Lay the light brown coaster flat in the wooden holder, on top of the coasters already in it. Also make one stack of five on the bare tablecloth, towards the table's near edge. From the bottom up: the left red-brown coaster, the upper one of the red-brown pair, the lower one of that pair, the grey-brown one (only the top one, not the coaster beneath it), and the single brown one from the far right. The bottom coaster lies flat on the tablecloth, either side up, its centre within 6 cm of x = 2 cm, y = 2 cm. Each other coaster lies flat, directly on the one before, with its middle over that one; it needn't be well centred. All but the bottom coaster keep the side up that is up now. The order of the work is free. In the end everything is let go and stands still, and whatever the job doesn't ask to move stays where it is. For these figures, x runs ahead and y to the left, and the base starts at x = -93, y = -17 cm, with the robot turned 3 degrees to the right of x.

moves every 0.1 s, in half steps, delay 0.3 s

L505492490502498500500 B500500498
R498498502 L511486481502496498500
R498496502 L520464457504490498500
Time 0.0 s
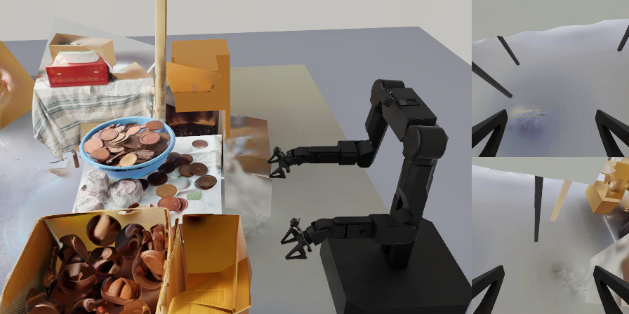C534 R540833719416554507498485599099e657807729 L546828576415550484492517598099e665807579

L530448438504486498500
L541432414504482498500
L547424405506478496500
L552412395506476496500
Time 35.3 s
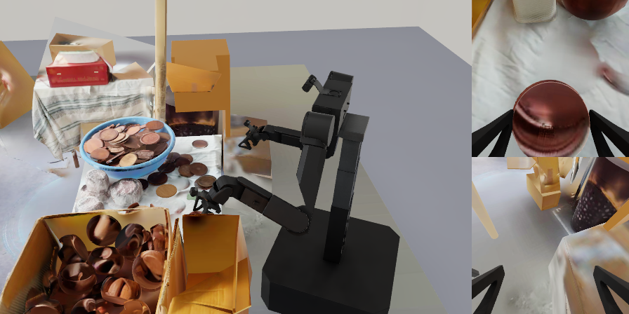C534 R508833789427555542541485590099e618807748 L460797589437575483473500596083e555779564

L498478501
L497458514499502503500e476472484
L497444531500506504500e467464483
L498446581499520507500
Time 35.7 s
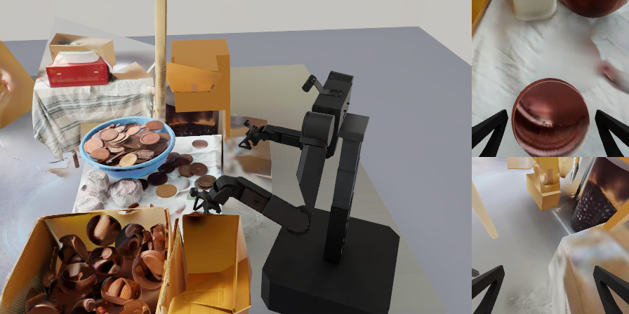C534 R508833789427555542541485590099e618807748 L461797589438577483473500596099e554777564

L502460613501528508500
L511482644502540506500
L512490654503546507500e464512528
L514492658505550507500e460510529
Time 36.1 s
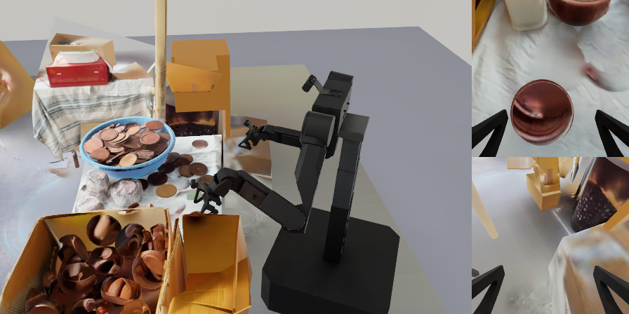C534 R508833789427555542541485590099e618807748 L461789598436576486481502598099e550774563

L518490657505552507500
L514488643505544507500
L516494636506538504500
L509494615506530504500
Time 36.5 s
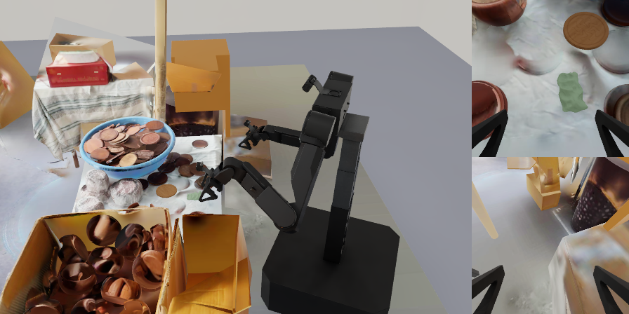C534 R508833789427555542541485590099e618807748 L463789625432573507512502599099e543776568

L511496601506522504500
L505512567503512503500
L503526544503508501500e490508519
L499530518e495500504
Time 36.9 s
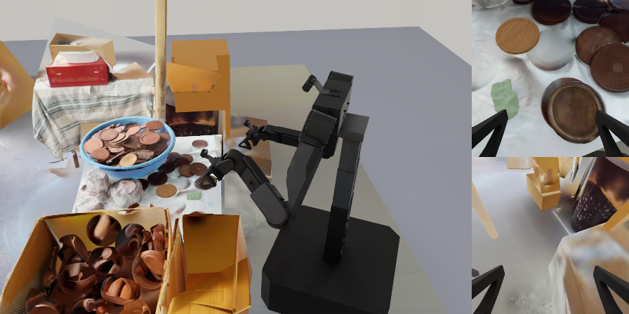C534 R508833789427555542541485590099e618807748 L466790646434572522532501595099e538780575

L499528507
L497514499
L498508501
L498506501
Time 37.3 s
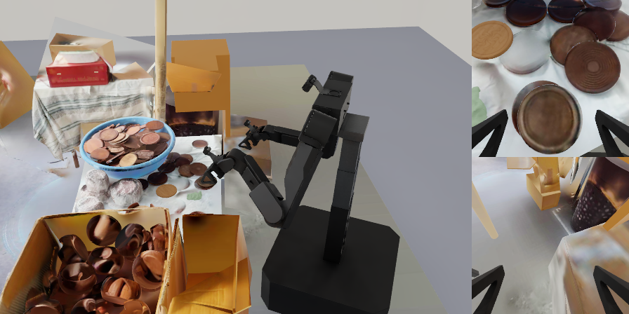C534 R508833789427555542541485590099e618807748 L467793653434570526536500593099e536782578

L498506501
L498506501
L498506501
L499504503
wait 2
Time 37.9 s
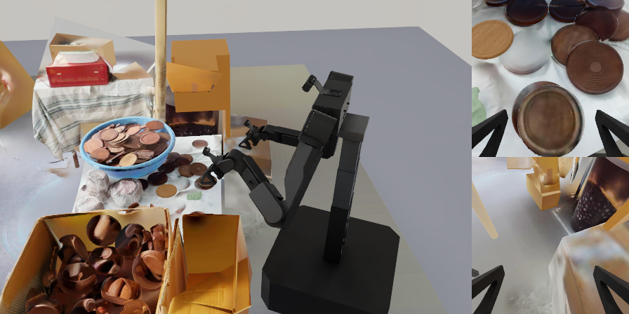C534 R508833789427555542541485590099e618807748 L466794652434571525536500593099e536782578

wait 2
L500506500
L498514501
L500520500
L504526500
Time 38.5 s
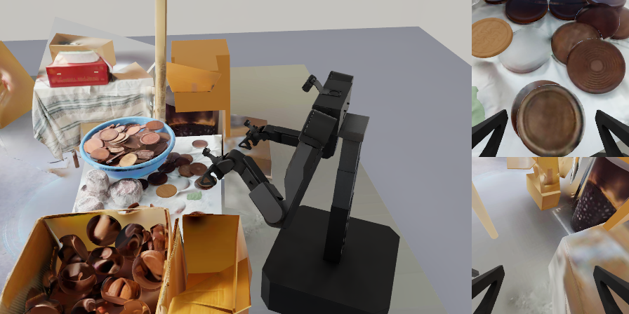C534 R508833789427555542541485590099e618807748 L466794653434571525536500593099e536782578

L507524501
L506520504
L504510505
L506508504
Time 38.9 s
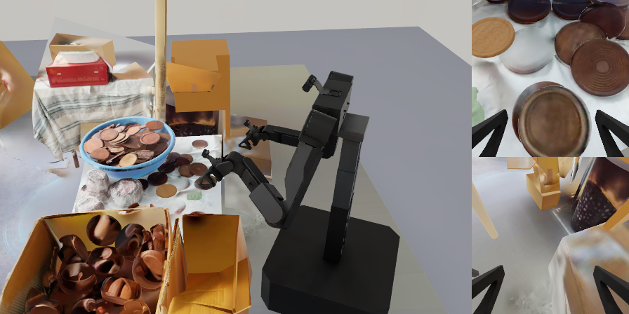C534 R508833789427555542541485590099e618807748 L465797652434571524535501594099e537782578

L506508504
L506508504
L506508504
L505506502
hold
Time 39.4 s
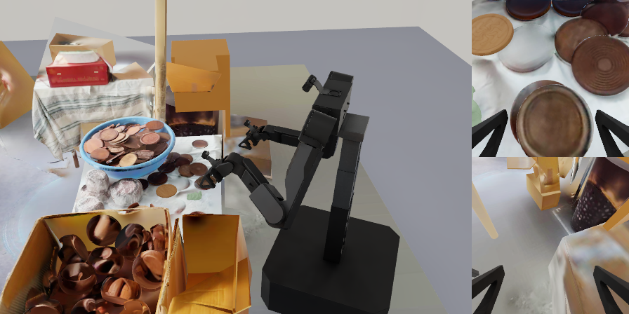C534 R508833789427555542541485590099e618807748 L465798652434571525535501594099e537782578

hold
hold
hold
L500500500503500501477
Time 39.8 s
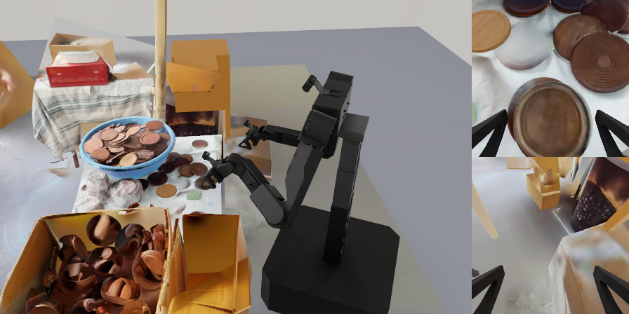C534 R508833789427555542541485590099e618807748 L466798652434571525535500594099e538783578

L500498500503500501477
L499486498500498500486
L500476500500500500490
L495450483501500502490
L492432460501500504490
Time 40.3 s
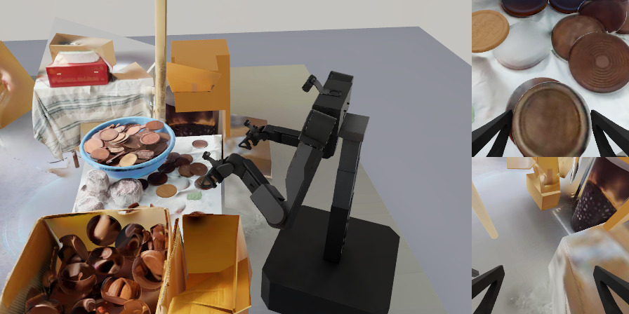C534 R508833789427555542541485590099e618807748 L466799652435571525536500593086e538782578

L482430412501498508490
L475438374500498511490
L479468347497496508490
L480480344496494506490
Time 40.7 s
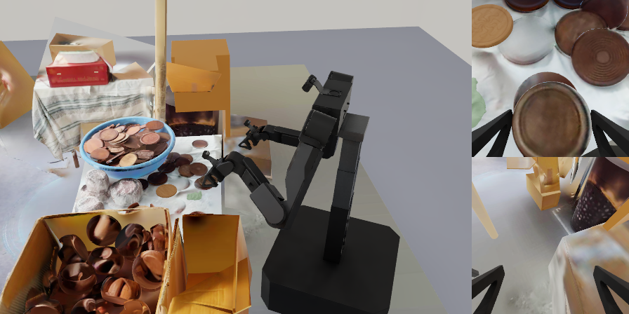C534 R508833789427555542541485590099e618807748 L466792647437573527536497593086e540777572

L475484344495492504490
L472488341493490505490
L473488353495490504490e557448455
L476492367496490502490e548462470
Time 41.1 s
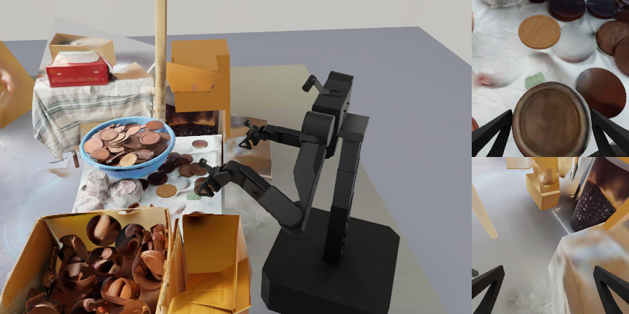C534 R509833789427555542541485590099e618807748 L464790620436571528537497593086e551764556

L477496391499492503490
L481500404497494503490
L485510441497496503490
L488520470
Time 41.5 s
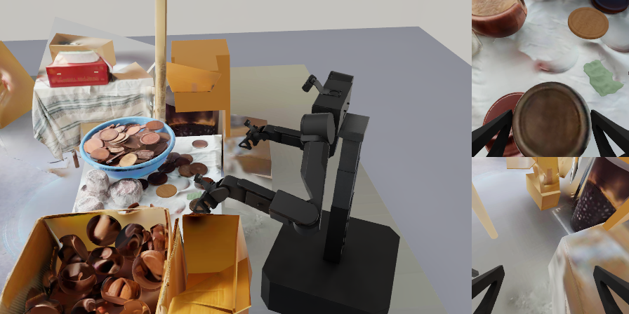C534 R508833789427555542541485590099e618807748 L461790597435571525534498594086e561756548

L493514492
L495510498
L494500500
L496498500
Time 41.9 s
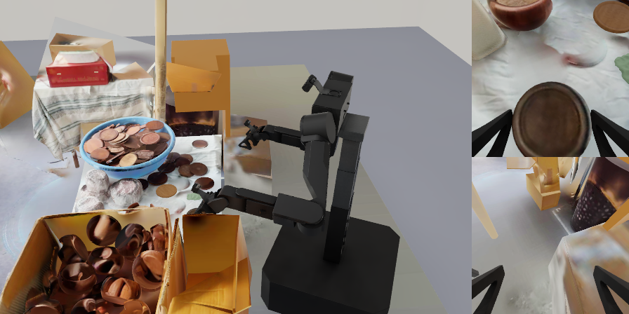C534 R508833789427555542541485590099e618807748 L460794589434571523532499595086e563754547

L496496500
L496494500
L494492500
L494492500
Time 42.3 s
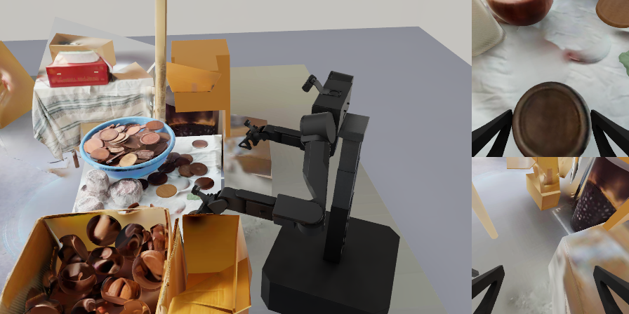C534 R508833789427555542541485590099e618807748 L460795589434571523533500595086e563754547

L496496500
L496496500
L497496499
L498496501
L498496501
L498496501
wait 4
L499500503500500500514
L499500503500500500514
L500490500500500500511
L503482501
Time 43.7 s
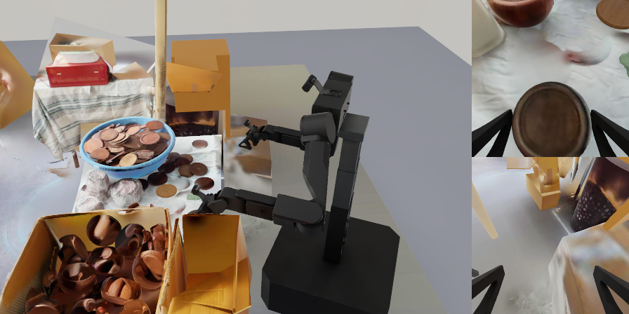C534 R508833789427555542541485590099e618807748 L460794589433571523532500595088e563754547

L501472523
L500460548501504502500
L497462598501512504500
L497476631499516503500
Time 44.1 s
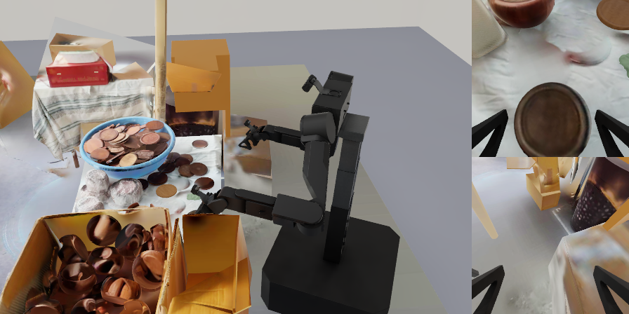C534 R508833789427555542541485590099e618807748 L460794588434572521530499595098e561755547

L499486658499522503500
L502488665503522501500
L506496670504524500500
L505498668504524500500
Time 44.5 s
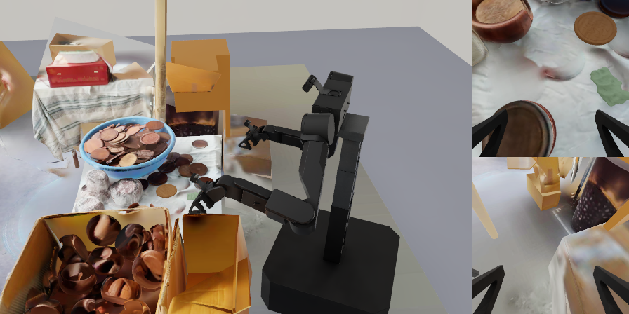C534 R508833789427555542541485590099e618807748 L457788608434571524536501593098e552758552

L503498663503524501500e427566587
L503496663503524501500e429562597
L503500663506524498500
L500502655503524497500
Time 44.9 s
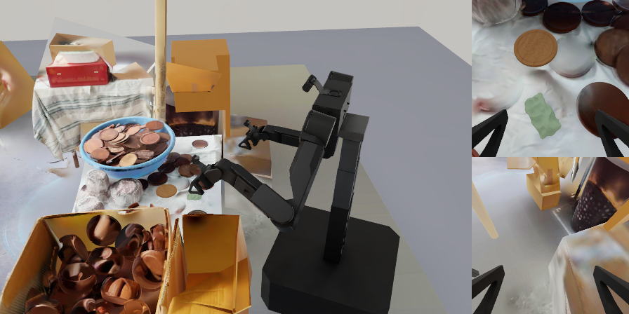C534 R508833789427555542541485590099e618807748 L456788638437571532547502588098e537768566

L494508647499520498500
L494508647499520498500
L497510648500520496500
L494510645499518498500
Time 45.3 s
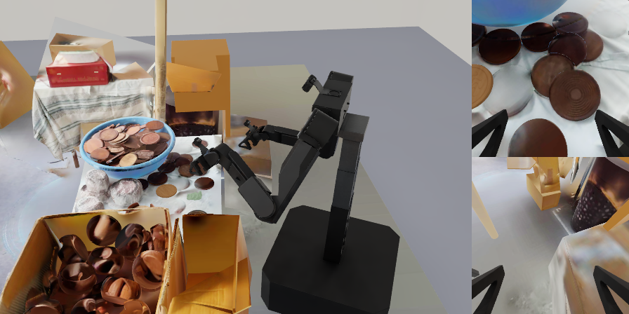C534 R508833789427555542541485590099e618807748 L456786669443570543561500580098e524777586

L494512645499518496500
L494516647499518496500
L492514637497514497500
L494520625497510497500
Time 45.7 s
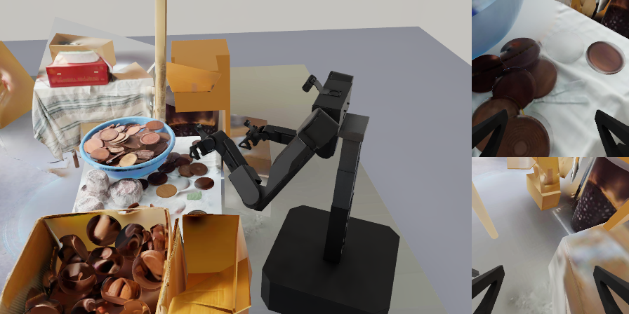C534 R508833789427555542541485590099e618807748 L456786698450570552572499570098e514778607

L493524606497508497500e489494597
L495530590497506497500e496494586
L495542558
L493550526
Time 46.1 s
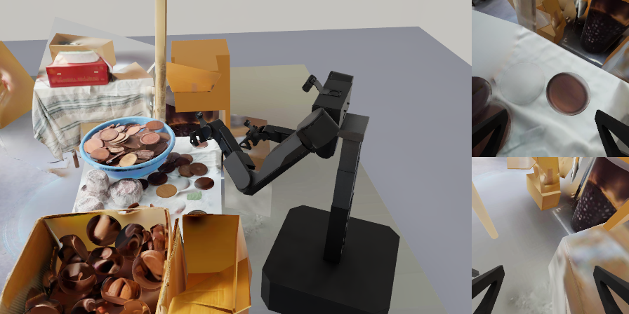C534 R508833789427555542541485590099e618807748 L455787724455569556578501563098e508777627

L498548505
L503542501496500495500
L506526500
L506522500
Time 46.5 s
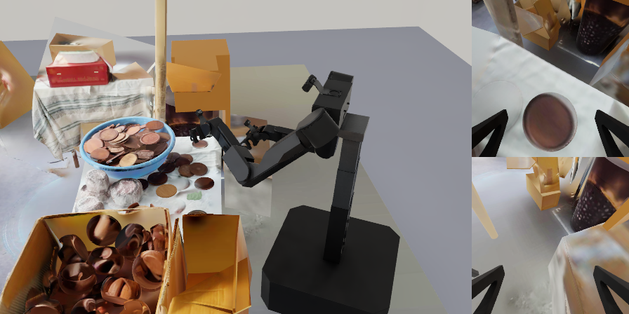C534 R508833789427555542541485590099e618807748 L454792733455569557578500562098e508776636

L509518501
L509518501
L509516501
L509516501
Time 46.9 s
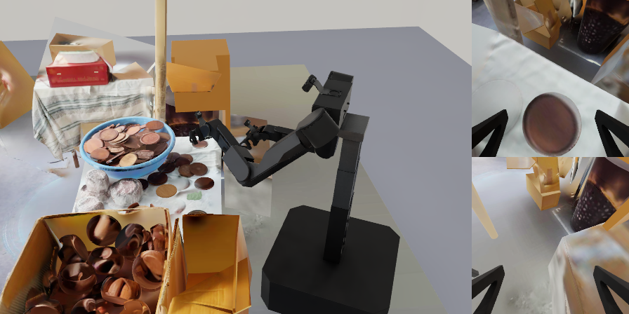C534 R508833789427555542541485590099e618807748 L453794733456570556578500562098e508776637

L508516499
L506512498
L502506499
hold
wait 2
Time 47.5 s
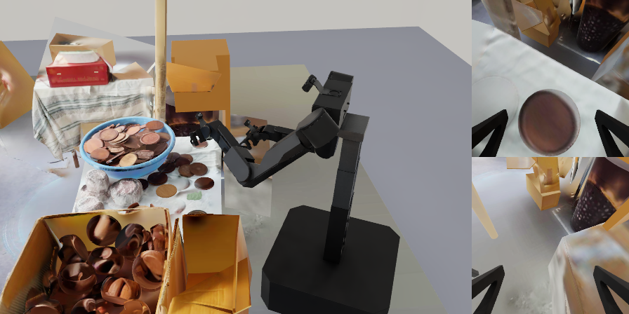C534 R508833789427555542541485590099e618807748 L454796733456571556579500562098e508777637

hold
L499506498
L498514496
L498524494
L499532492
L499528492
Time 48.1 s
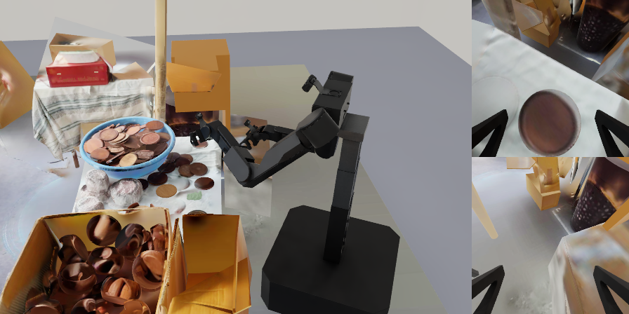C534 R508833789427555542541485590099e618807748 L454796733456570556579500562098e509777636

L500520494
L498510494
L498506496
L500506496
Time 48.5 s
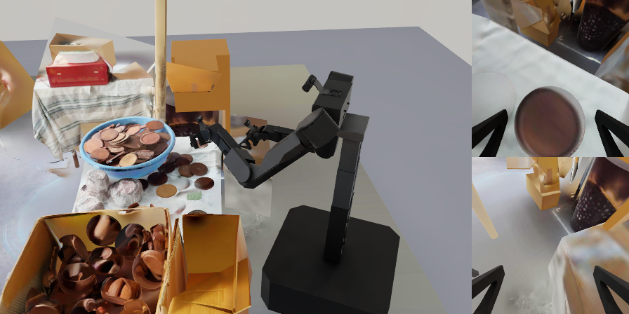C534 R508833789427555542541485590099e618807748 L454800732456570556579499562098e509778636

L500504496
L500504496
hold
hold
hold
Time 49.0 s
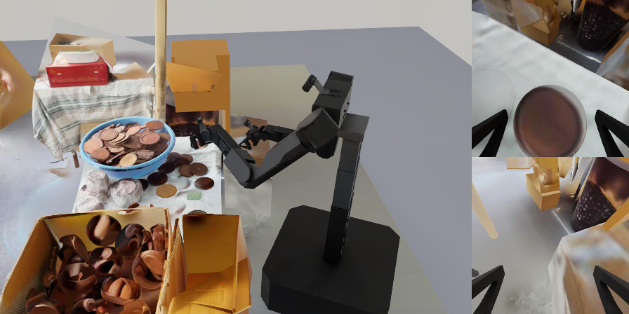C534 R508833789427555542541485590099e618807748 L454801732457571556579499562098e509778636

L500500500500500500466
L500498500500500500466
L500486500500500500478
L500472500501500502487
L498446479501500502487
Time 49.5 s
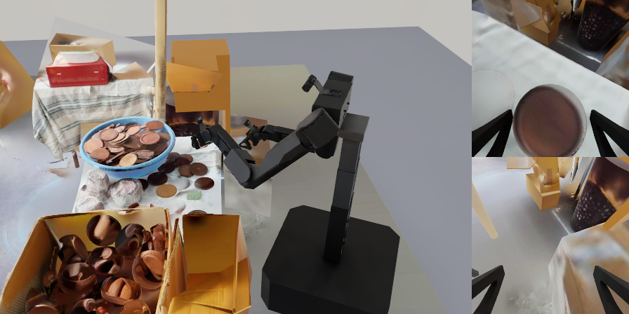C534 R508833789427555542541485590099e618807748 L454801732457571556579499562078e509778636

L498422458502498504487
L494420410504492505490
L495426377507490506490
L501452353507486506490
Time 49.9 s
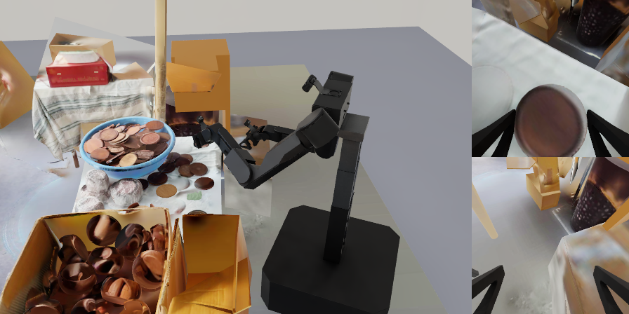C534 R508833789427555542541485590099e618807748 L456797729458574553579500562078e510778631

L506472349504484505490
L510476354503484503490
L505470353504484505490
L504472351504482505490
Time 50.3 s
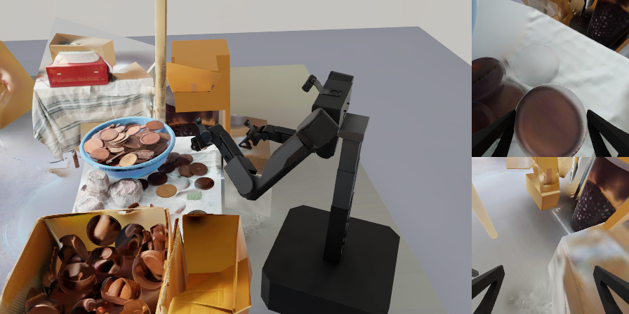C534 R509833789428555542541485590099e618807748 L455790702453572550572500569078e513779612

L505478347502480506490
L506480351502480506490
L506480351500478506490e571480398
L504480350500478504490e573474403
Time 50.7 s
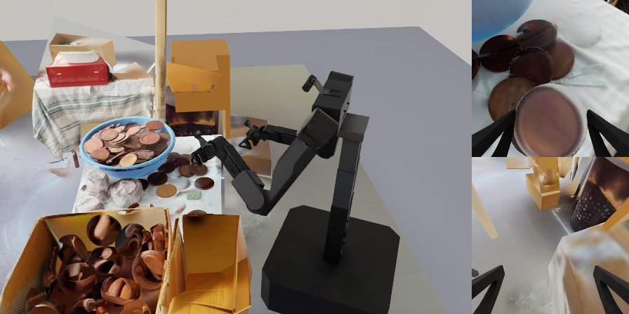C534 R509833789427555542541485590099e618807748 L457789673447572544563499578078e523779590

L507480353502480504490
L502480346500480504490
L504480345500480504490
L502482346498480505490
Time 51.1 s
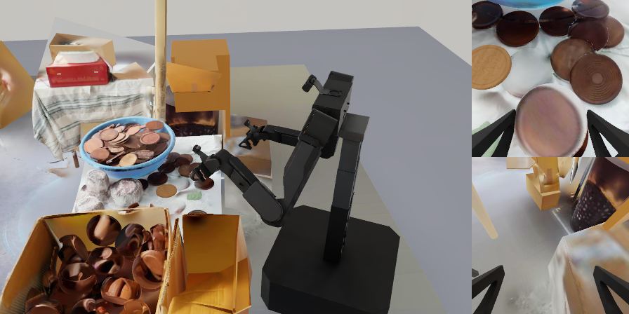C534 R509833789427555542541485590099e618807748 L458789644441572536551498586078e537774570

L503484348498482505490
L500488357499484503490
L497496359496482502490e561468464
L493498382498486501490e549482478
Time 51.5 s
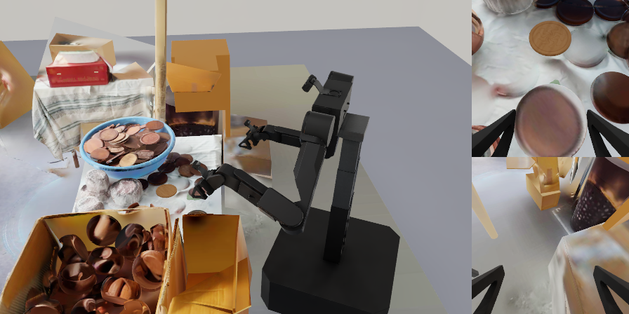C534 R508833789427555542541485590099e618807748 L460788616436570530541498591078e552765556

L495500398500488500490
L495514433500490500490
L493526462498494501490
L495522487
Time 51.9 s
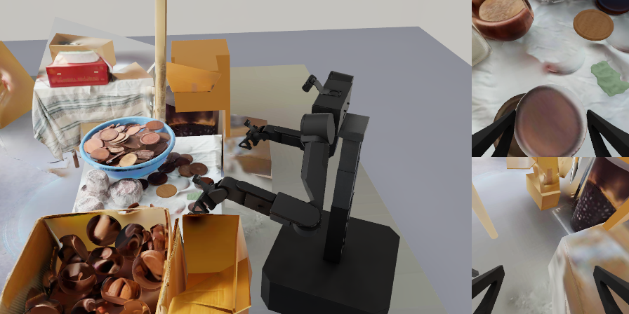C534 R508833789427555542541485590099e618807748 L461789594434571525535499594078e562759549

L497518493
L500512496
L500508496
L499504496
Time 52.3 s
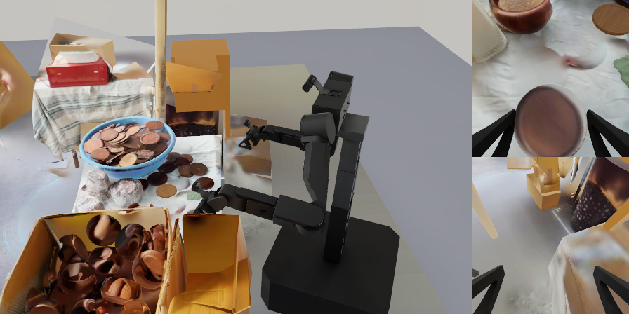C534 R508833789427555542541485590099e618807748 L460792589433571523533501594078e564759548

L499504496
L499504496
hold
hold
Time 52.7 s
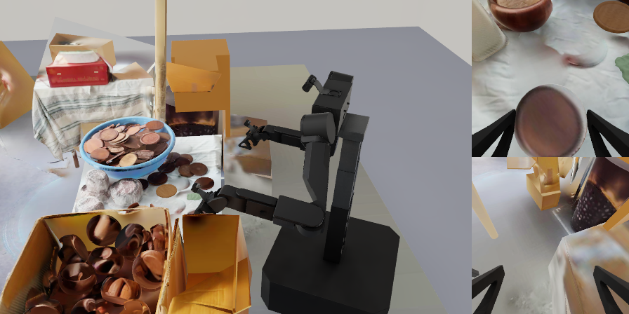C534 R508833789427555542541485590099e618807748 L460792589433571523533500595078e564759549

hold
hold
L500500500503500501522
L500500500503500501522
L499490498500498500518
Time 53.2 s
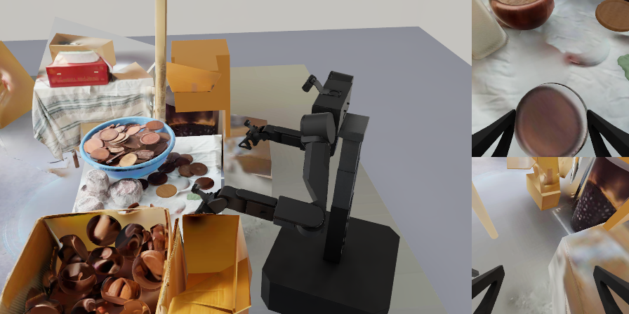C534 R508833789427555542541485590099e618807748 L460793589433571523532500595078e564759549

L499480498
L490464517
L478450531
L452448569501508508500
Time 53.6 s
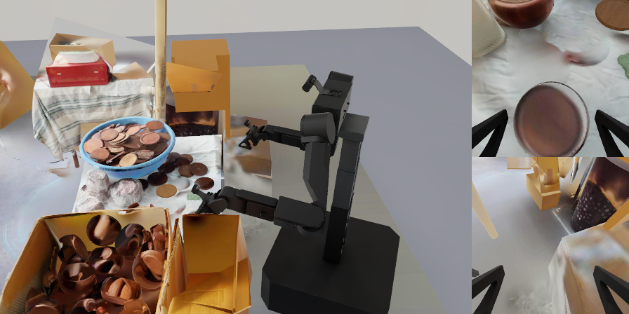C534 R508833789427555542541485590099e618807748 L460794589434572522532500595098e563760549

L437462596500510506500
L427480613501510502500
L419486614501508502500
L415498612
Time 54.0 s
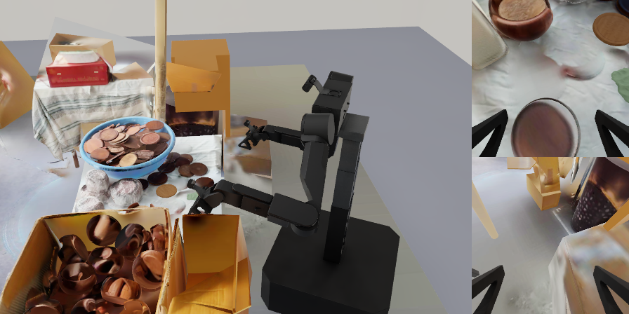C534 R508833789427555542541485590099e618807748 L453788598434571523532499595098e554761553

L419506614502504499500
L423506604502504499500
L430504593504504499500
L441518573
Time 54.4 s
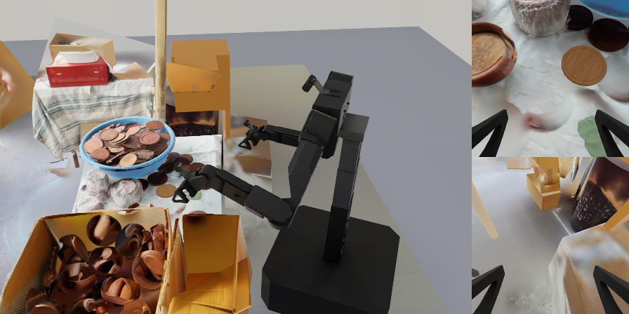C534 R508833789427555542541485590099e618807748 L437786620434571525535501593098e534766565

L449526561
L471540535
L485544517
L496536500
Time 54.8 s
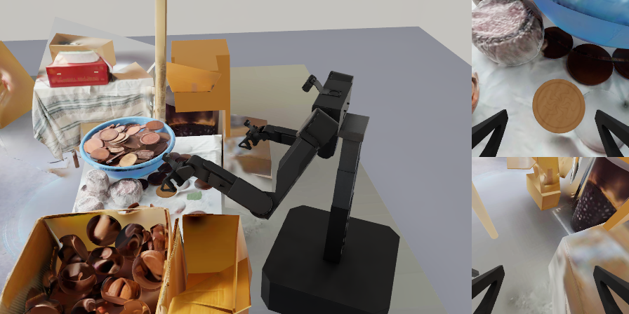C534 R508833789427555542541485590099e618807748 L425789636434570526537499593098e522769579

L499528498
L503516501
L504514500
L505512502
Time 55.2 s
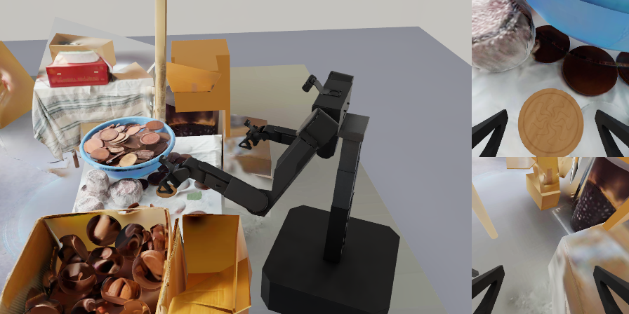C534 R508833789427555542541485590099e618807748 L422794638434570527536499593098e519771583

L505512502
L504512500
L504510500
L504508500
L503504501
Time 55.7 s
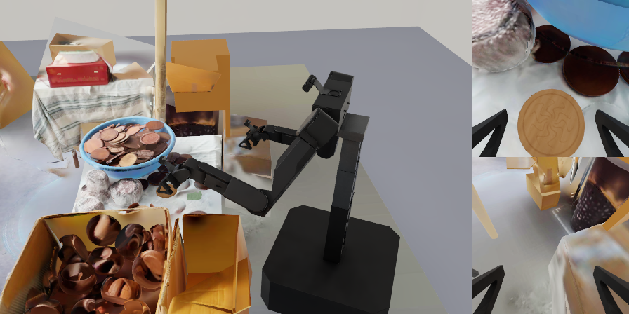C534 R508833789427555542541485590099e618807748 L422794638434570527536499593098e519771584

hold
hold
hold
L502508499
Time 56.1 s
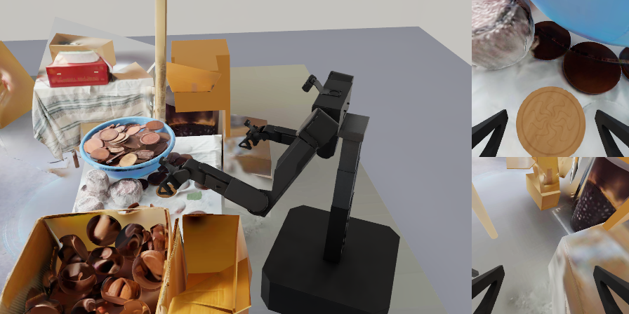C534 R508833789427555542541485590099e618807748 L423795638434571527536499593098e520772583

L504516498498502501500
L504524498
L501528497
L499520498
L499514498
L499506498
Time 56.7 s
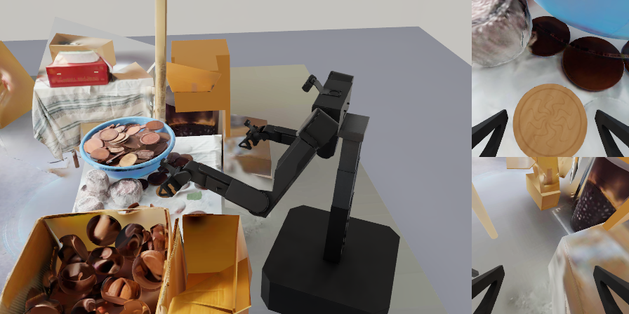C534 R508833789427555542541485590099e618807748 L423799638434570527538500593098e520772583

hold
hold
hold
hold
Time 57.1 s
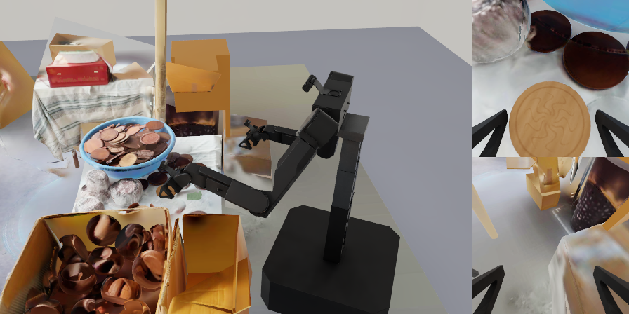C534 R508833789427555542541485590099e618807748 L423800638434571527537500593098e521773584

L499500498500500500481
L499502498500500500481
L499488498500500500488
L499474498500498500493
L495436487501494502493
L489402479502490504493
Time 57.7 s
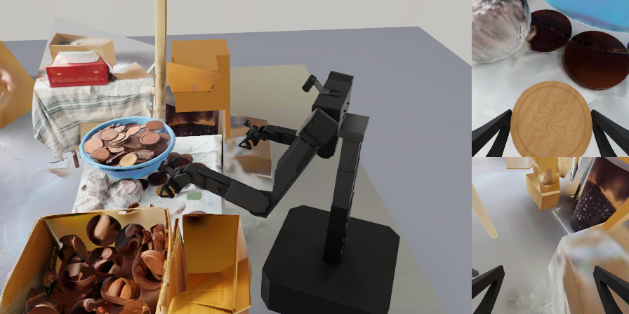C534 R508833789427555542541485590099e618807748 L423801638434571527537500593087e521773584

L475390443503466507490
L459384411503444514490
L464422411502436510490
L468454422501434508490
